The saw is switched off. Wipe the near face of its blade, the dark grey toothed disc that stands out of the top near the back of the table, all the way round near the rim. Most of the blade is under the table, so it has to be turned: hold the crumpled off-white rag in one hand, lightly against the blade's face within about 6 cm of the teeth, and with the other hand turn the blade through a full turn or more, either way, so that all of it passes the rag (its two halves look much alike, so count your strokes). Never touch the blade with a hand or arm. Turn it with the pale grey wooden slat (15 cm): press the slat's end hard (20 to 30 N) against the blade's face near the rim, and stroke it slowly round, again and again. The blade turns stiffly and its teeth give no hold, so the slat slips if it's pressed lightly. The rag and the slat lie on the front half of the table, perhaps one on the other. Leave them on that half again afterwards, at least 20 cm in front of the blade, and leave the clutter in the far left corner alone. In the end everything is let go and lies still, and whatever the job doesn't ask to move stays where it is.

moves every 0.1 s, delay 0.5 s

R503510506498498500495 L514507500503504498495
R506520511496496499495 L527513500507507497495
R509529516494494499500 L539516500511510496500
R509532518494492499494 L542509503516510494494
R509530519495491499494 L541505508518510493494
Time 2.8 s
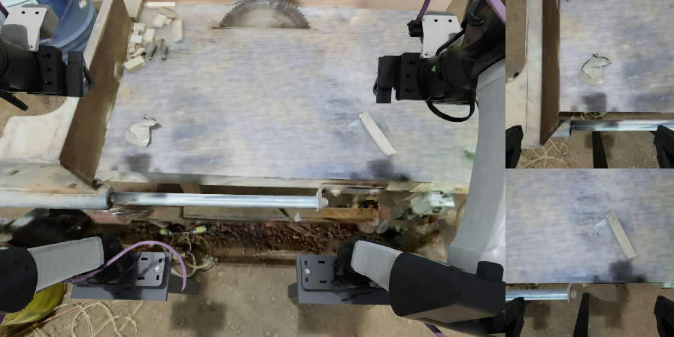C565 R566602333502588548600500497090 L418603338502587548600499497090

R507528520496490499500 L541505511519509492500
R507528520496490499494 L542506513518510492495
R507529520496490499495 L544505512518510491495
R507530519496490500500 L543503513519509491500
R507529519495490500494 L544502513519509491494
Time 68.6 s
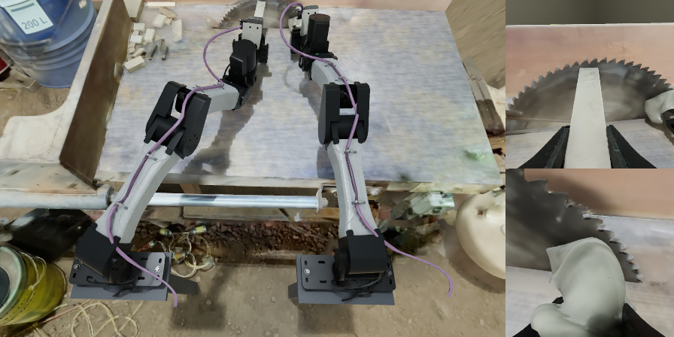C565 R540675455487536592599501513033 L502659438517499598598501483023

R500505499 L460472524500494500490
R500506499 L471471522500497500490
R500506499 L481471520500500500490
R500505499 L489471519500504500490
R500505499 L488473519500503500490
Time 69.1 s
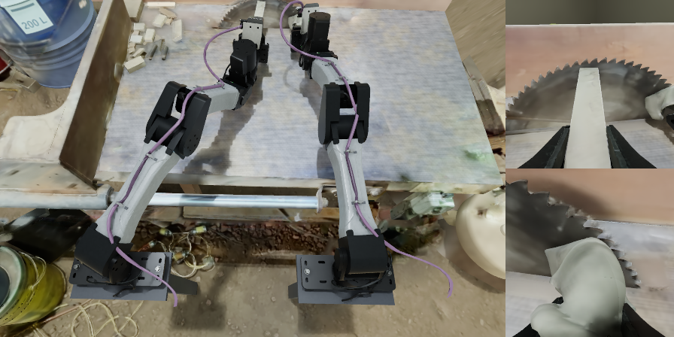C565 R540673455487535593599500513033 L502659438517500599599501483023

R500505499 L485475520
R500505499 L481478520501501499490
R500505499 L478480521
R500505499 L474483521501498498490
R500504499 L472484521501496498490
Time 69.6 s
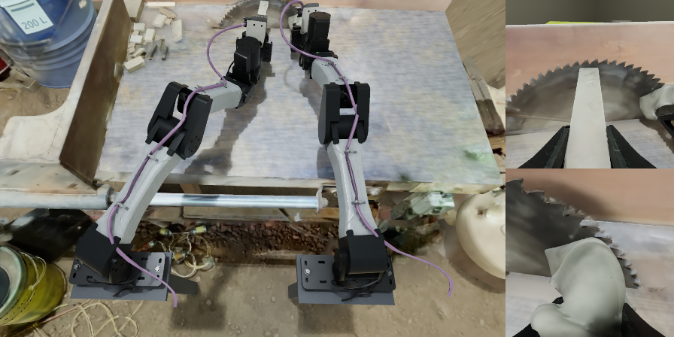C565 R540673455487536593599500513033 L506658438518503598598502482023

R500503499 L470486522501495498490
L468487522501494498490
L466489523502493498490
L464490523501492498490
L463492523501491498490
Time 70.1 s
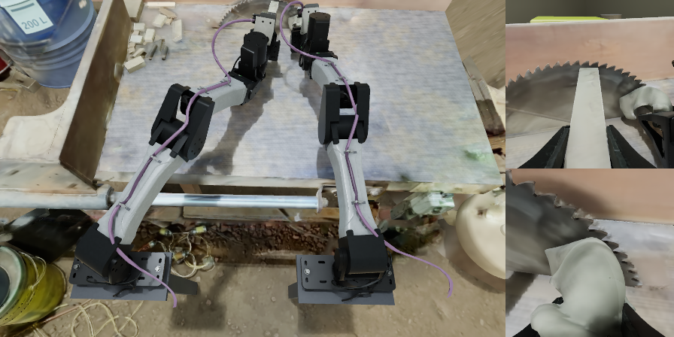C565 R540674455487536592599500513033 L512657438524506597597502476023

L461492524501490499490
R500497501 L460491520502488499490
R500497501 L459490516503485498490
R500496501 L468491510503486499490
R500497501 L481494503502488499490
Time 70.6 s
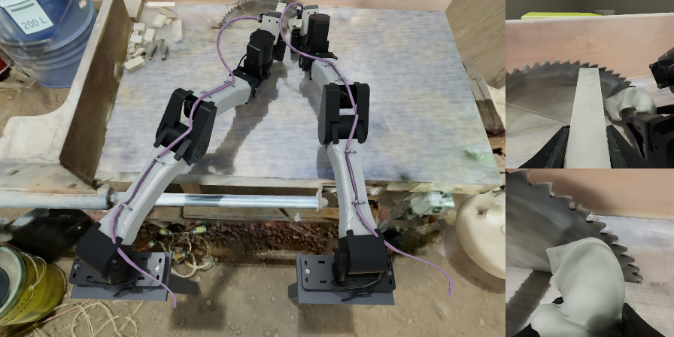C565 R540675455487537592599501513033 L517658438526508596596502473023

R500497501 L479496496502489499490
R500497501 L478497490502490499490
R500496501 L466493491503493499490
R500497501 L459472495508496497490
R500497501 L463456501511497495490
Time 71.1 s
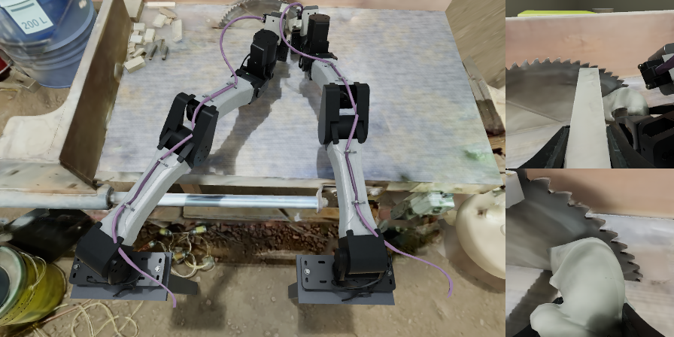C565 R540675455487537592599501513033 L519658438527509596596502473023

R500497501 L462454508513497495490
R500497501 L468461509513499495490
R500497501 L475475505510500498490
R500497501 L484485502506501500490
L488489502504501500490
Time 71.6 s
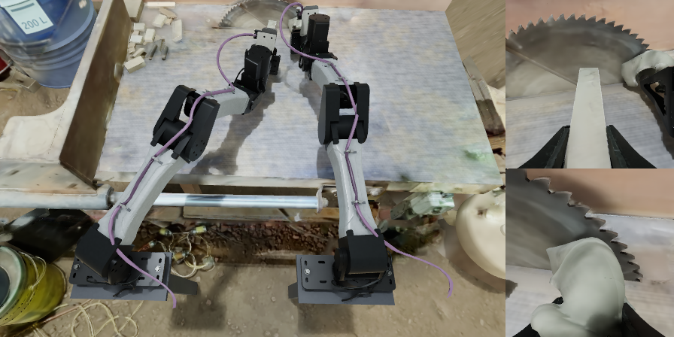C565 R540675455487537592599501513033 L509668433519513597598504481023

L490492502504502500490
L491496502503501501490
R500502499 L489501502
R500502499 L491504501
R500502499 L492508501
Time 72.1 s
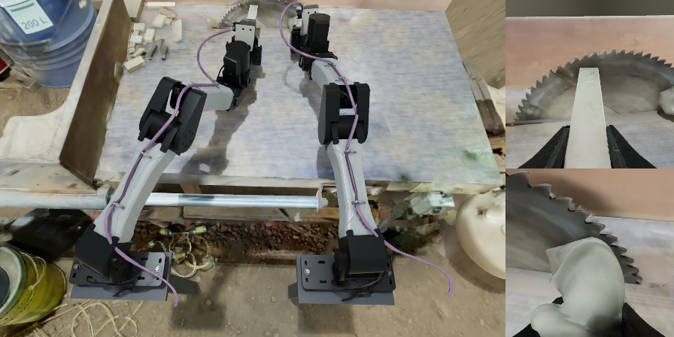C565 R540674455487536592599500513033 L497661437515502599599500485023

R500502499 L490510502501500502490
R500502499 L488512503
R500502499 L487513504
R500502499 L488511504
R500502499 L489511504
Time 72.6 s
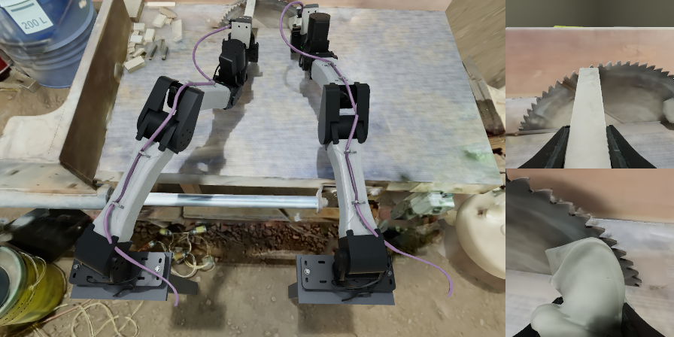C565 R540674455487536592599500513033 L495658438516498599599499484023

L489510504
L489510504499499502490
R500496501 L489510504499499502490
R500496501 L489510504499499503490
R500496501 L490509504498498502490
R500496501 L491509503498498502490
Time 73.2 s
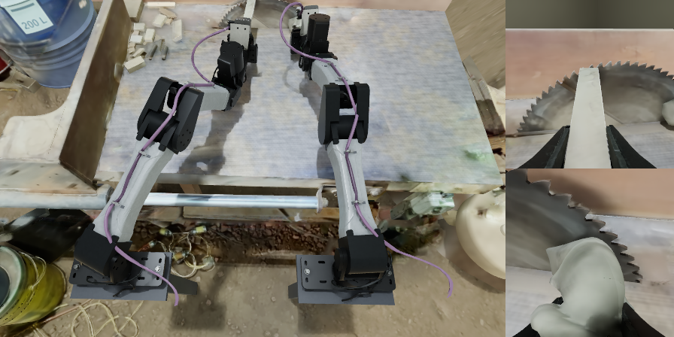C565 R540675455487537592599501513033 L494659438517496598599499483023

R500496501 L492508503497498502490
R500496501 L491508503497498502490
R500496501 L491508503497498502490
R500496501 L491508503497498502490
R500497501 L491508503497498501490
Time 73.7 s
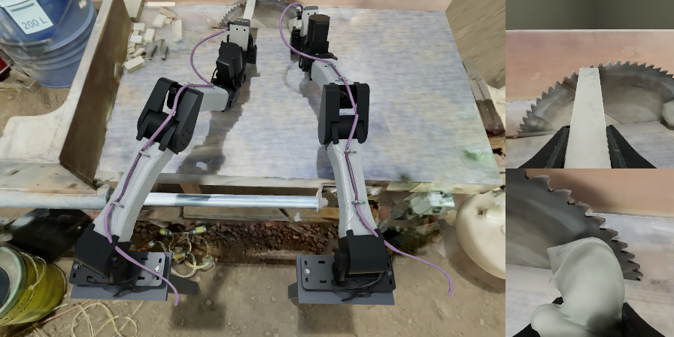C565 R540676455487537592599501513033 L494659438518495598598500482023

R500497501 L491508503497498501490
R500497501 L491508503497498501490
R500497501 L491508503497498501490
R500497501 L491508503497498501490
R500497501 L491508503497498501490
R500497501 L491508499497498501490
R500498501 L491508496497498501490
L491508493497498501490
L493508491497498501490
R500503499 L499498488
R500504499 L507486486
R500504499 L509479487503500499490
R500504499 L510472491504500498490
R500504499 L511465494506500498490
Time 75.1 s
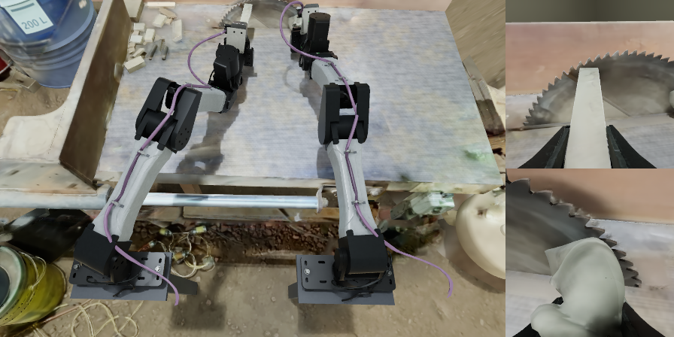C565 R540674455487536593599500513033 L490665438517499599599501483023

R500504499 L511463496506500497490
R500504499 L511465495505500498490
R500504499 L511467495505500498490
R500504499 L510470496504500498490
R500504499 L508479497504501498490
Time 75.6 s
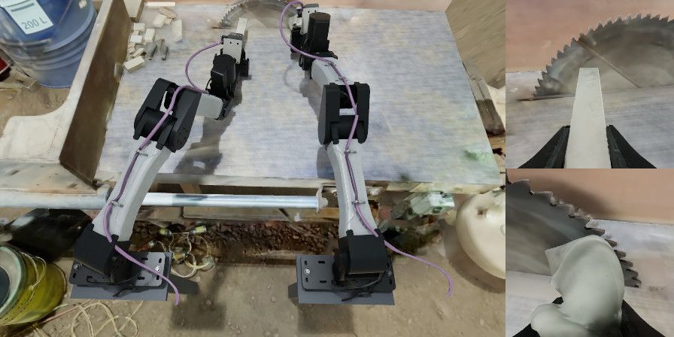C565 R540674455487536593599500513033 L488671435516503599599503484023

R500504499 L503493498
R500503499 L499506499
R500503499 L498513500497500501490
R500503499 L498511500
R500503499 L498509501
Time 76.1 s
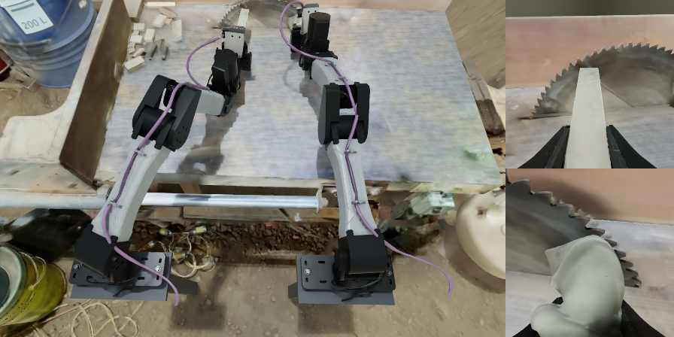C565 R540674455487536593599500513033 L490662435516498599599501484023

L498509501
L499509501
L498508501
L499507501
L499506500
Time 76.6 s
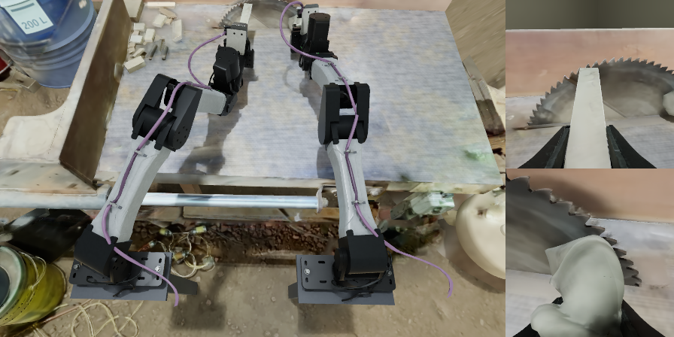C565 R540674455487536592599500513033 L492659434517496598599501483023

L499505500
L499505500
L499504500
L500504500
L500504500
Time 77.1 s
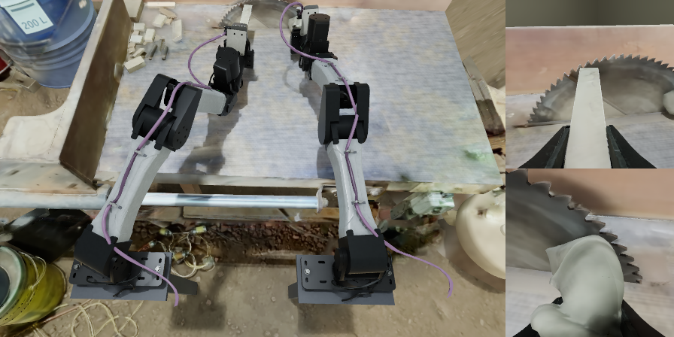C565 R540675455487537592599501513033 L492660434517497599599501483023

L500504500
L500504500
L500504500
L500503500
L500502500
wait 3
L503500502
L505500504
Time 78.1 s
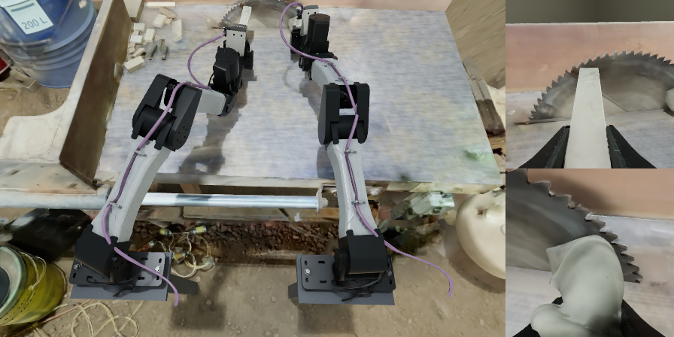C565 R540675455487537592599501513033 L491661434517498599599501483023

L506500505
L506499506
L506498507
L505497507
L505497505
L503498502
L503498501
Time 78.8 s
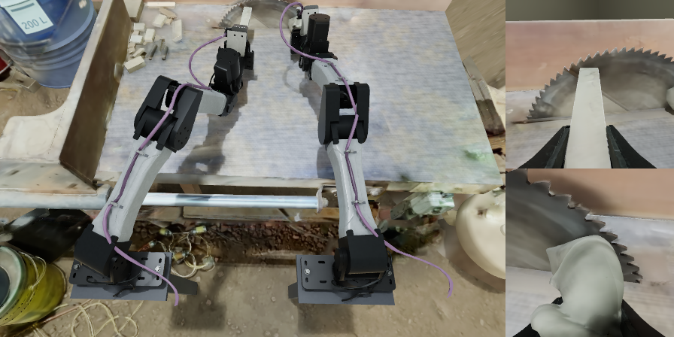C565 R540675455487537592599501513033 L492663435517498599599501483023

L503497501
L503497501
L503496501
L502497500
L502498500
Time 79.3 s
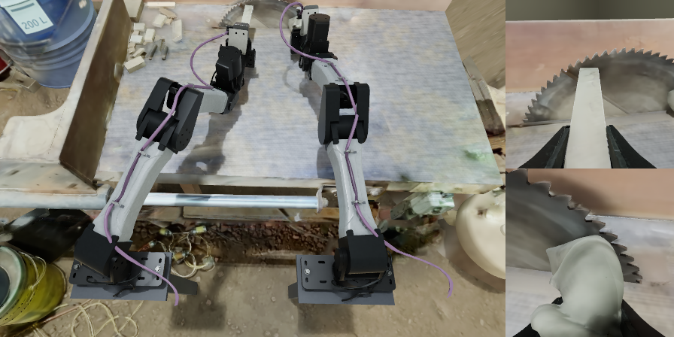C565 R540675455487537592599501513033 L493663437517498599599501483023

L502498499
L502499499
L502499499
hold
L500499502
